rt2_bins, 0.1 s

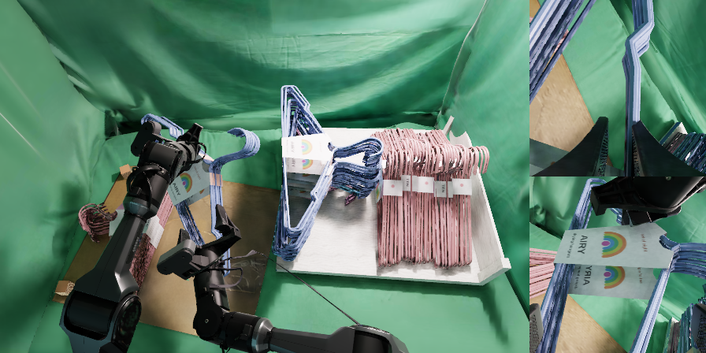R 312 200 247, 95 27 -13, 30 -82 48, 99. L 489 250 273, 68 12 -72, 66 -54 53, 14. Camera 2 3 910, 54 8 -84, 3 -100 -8

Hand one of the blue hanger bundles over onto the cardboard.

0 127 129 129 129 127 128 0 128 128 127 129 129 128 255
